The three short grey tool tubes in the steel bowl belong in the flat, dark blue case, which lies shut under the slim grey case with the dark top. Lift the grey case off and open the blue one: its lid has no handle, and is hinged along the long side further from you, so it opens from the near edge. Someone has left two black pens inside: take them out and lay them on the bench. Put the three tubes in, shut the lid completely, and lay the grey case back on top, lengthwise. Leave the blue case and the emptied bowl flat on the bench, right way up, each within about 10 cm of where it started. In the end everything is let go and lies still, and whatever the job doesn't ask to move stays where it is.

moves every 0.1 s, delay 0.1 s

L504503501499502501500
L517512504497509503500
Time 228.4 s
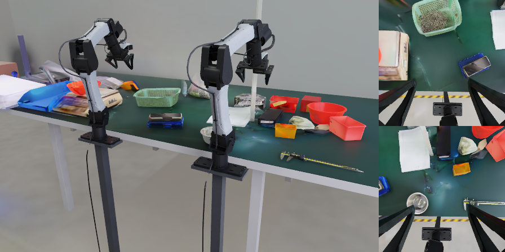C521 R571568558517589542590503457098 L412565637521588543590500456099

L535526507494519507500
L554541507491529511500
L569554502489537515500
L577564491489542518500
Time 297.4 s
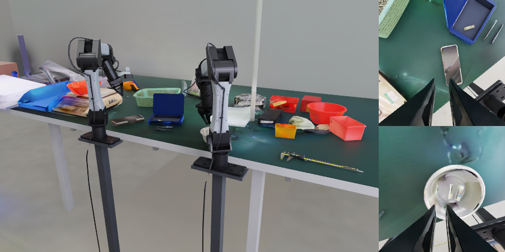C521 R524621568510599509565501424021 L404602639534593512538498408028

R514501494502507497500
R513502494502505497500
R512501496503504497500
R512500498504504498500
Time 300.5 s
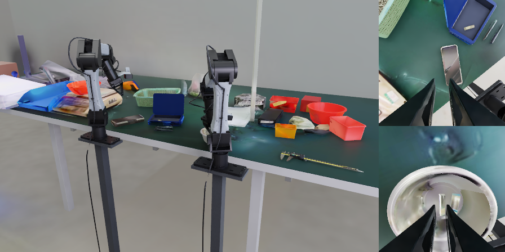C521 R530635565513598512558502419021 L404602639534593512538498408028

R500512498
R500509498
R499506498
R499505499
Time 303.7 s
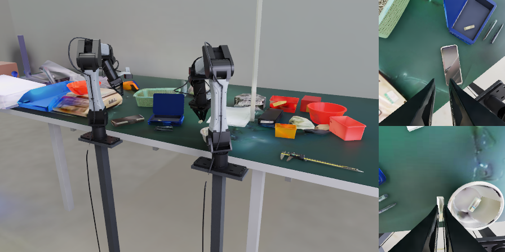C521 R515619582509598519585503447011 L404602639534593512538498408028

R470493530505479501490
R473493526505482501490
R471494526504480501490
R469493529505478501490
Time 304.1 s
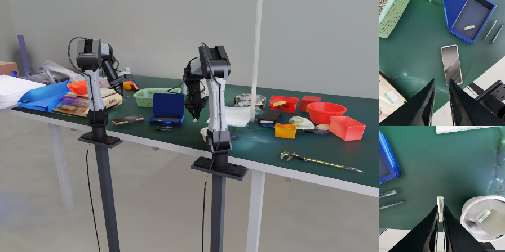C521 R508620590506597523593503463011 L404602639534593512538498408028

R472492526505481502490
R470493525504480501490
R467493529505478501490
R471493525505481502490
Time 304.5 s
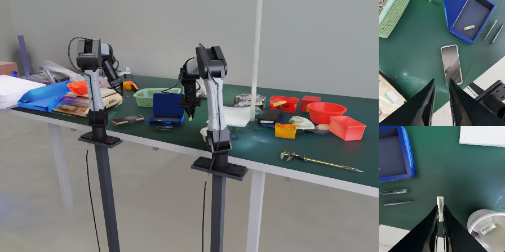C521 R501621597502596527598504481011 L404602639534593512538498408028

R470494525504479502490
R467493528505477502490
R470492525505481502490
R468494524504479501490
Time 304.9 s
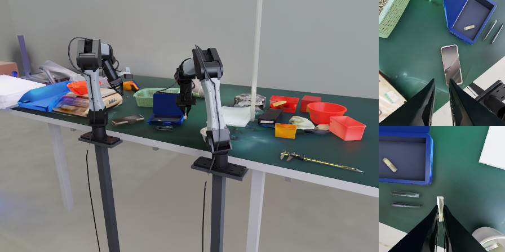C521 R493621606497595530600504500011 L404602639534593512538498408028

R465493528505477501490
R470493523504481502490
R469495522504479502490
R465493526504477502490
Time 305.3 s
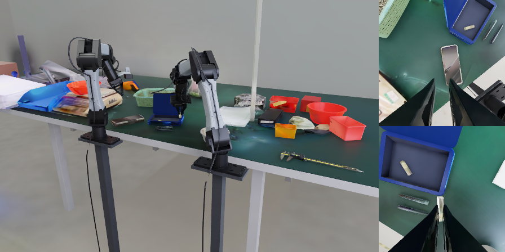C521 R485622613491594532598503518011 L404602639534593512538498408028

R470493521504481502490
R467495520503479502490
R465495524504476501490
R470494521504480502490
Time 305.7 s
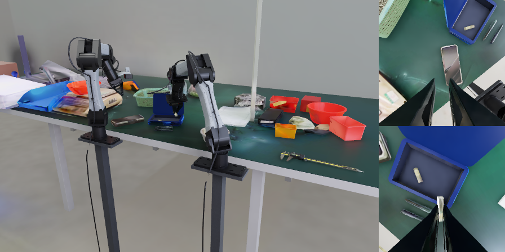C521 R478622621485593532593502536011 L404602639534593512538498408028

R471500517504478502490
R470503516503476502490
R472511516503479502490
R476517510502485502490
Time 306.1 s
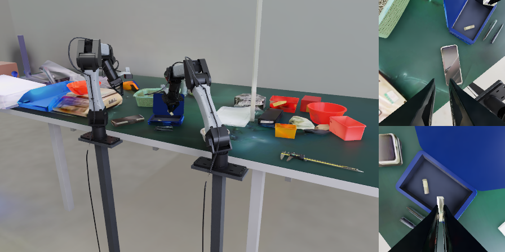C521 R471624628479592532585500553011 L404602639534593512538498408028

R480517506501490502490
R483507504502493503490
R485504503502495503490
R488503501502496503490
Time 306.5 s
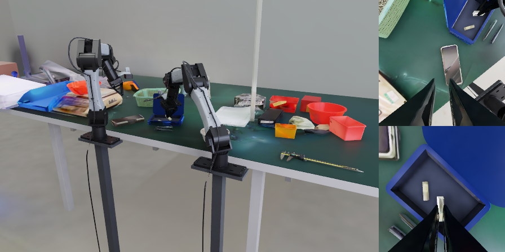C521 R468631630477592531580500560011 L404602639534593512538498408028

R490507498500497503490
R492512494498497502490
R492512493498497502490
R492512494498497502490
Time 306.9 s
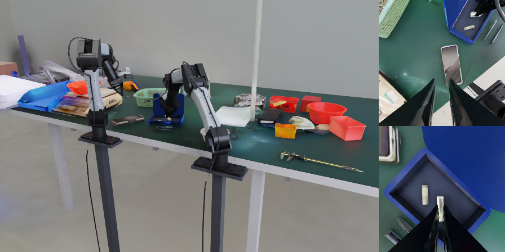C521 R467632631476591533579499561011 L404602639534593512538498408028

R492512494498497502490
R492510495498497502490
R492509494498497502490
R492507494498498502490
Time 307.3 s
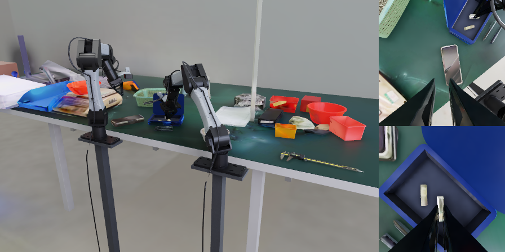C521 R467635631476591533579499561011 L404602639534593512538498408028

R493506494498498502490
R493504495498498502490
R492503495498498502490
R492502496498498502490
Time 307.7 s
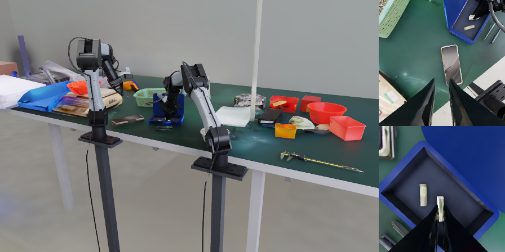C521 R467636631476591532579499561011 L404602639534593512538498408028

R493502496
R495502497
R497501498
hold
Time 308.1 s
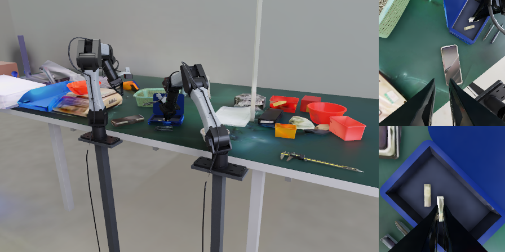C521 R465636630474591531578501563011 L404602639534593512538498408028

hold
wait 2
R500499501500500500514
R500499501500500500513
R500499501501500500510
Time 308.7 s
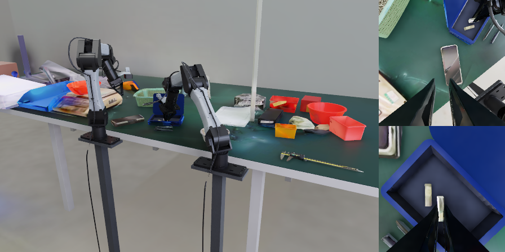C521 R465637629474592530578502563017 L404602639534593512538498408028

R499497503
R499496503
R500496502
R497486508
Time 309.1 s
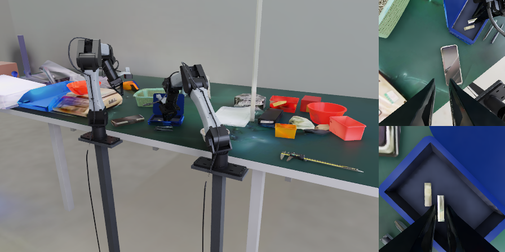C521 R465637629474592530578502563022 L404602639534593512538498408028

R494476514
R495461513
R497454506
R505459496501504500500
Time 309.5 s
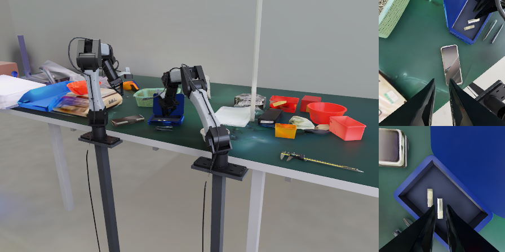C521 R464628632474592530578502563022 L404602639534593512538498408028

R510466490500508500500
R521477478498515500500
R530476472499521501500
R524474480501518501500
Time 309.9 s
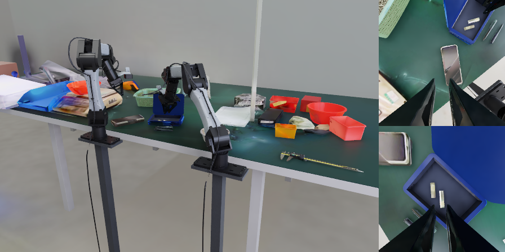C521 R467624627476593527582504558022 L404602639534593512538498408028

R527476480501521501500
R532484477500523500500
R530489480499520499500
R531486480501522500500
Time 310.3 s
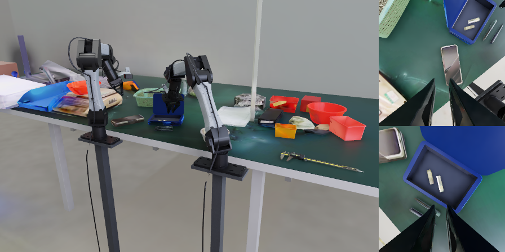C521 R473621619480594528590506543022 L404602639534593512538498408028

R534486478501524500500
R530486480500520500500
R532485481501522500500
R537488478501525500500
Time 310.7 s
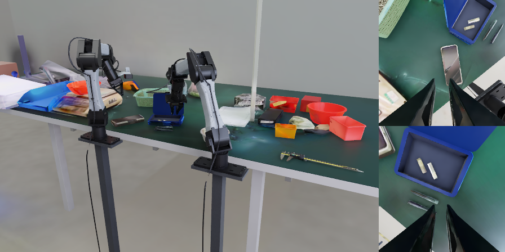C521 R479621611485595529596507527022 L404602639534593512538498408028

R534489482501521499500
R535488482501523500500
R538489477500525500500
R533490481501521499500
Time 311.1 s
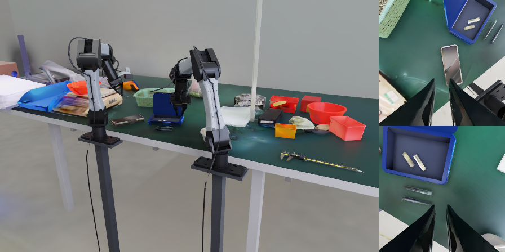C521 R487620604491596528599507508022 L404602639534593512538498408028

R534489480501522499500
R537491474500524499500
R534493478500521499500
R535492477500523499500
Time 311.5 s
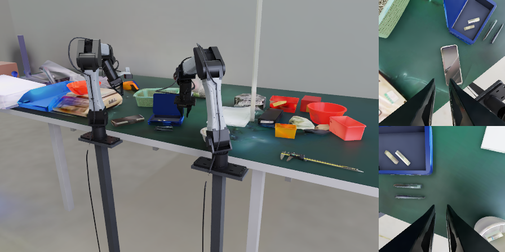C521 R494620597495596527599508490022 L404602639534593512538498408028

R537493473499525499500
R533495476499521498500
R535493476500522498500
R537495472499524498500
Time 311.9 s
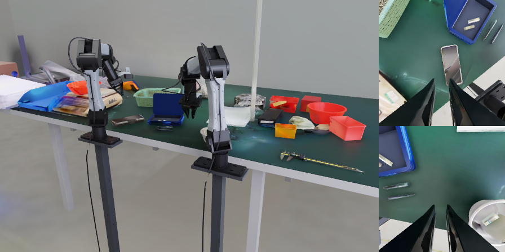C521 R502619590500597525595507471022 L404602639534593512538498408028

R533495476499520498500
R534495476500522498500
R536496472499524498500
R532497475499520498500
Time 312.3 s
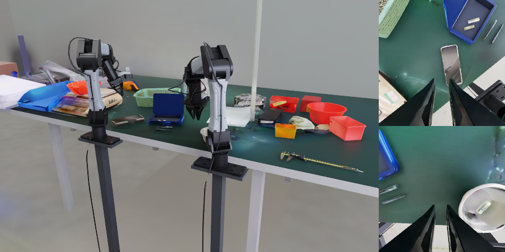C521 R509619582504598521589506454022 L404602639534593512538498408028

R533496475499521498500
R535497470499523498500
R531498474499520498500
R532497473499521498500
